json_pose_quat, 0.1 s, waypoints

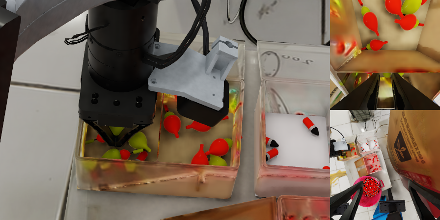R 279 -181 306, 45 -2 -89, -1 -100 1, 98. L 445 141 28, -1 1 -100, -97 -25 1, 27. Camera 0 -3 703, 57 13 -81, 30 -95 6
{"right": {"position": [0.279, -0.181, 0.306], "rotation": [0.008, 0.972, -0.004, 0.233], "gripper": 0.098}, "left": {"position": [0.445, 0.141, 0.028], "rotation": [0.002, 0.790, -0.613, -0.007], "gripper": 0.027}}

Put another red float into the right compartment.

{"left": {"position": [0.445, 0.141, 0.076], "rotation": [0.003, 0.790, -0.612, -0.009], "gripper": 0.026}}
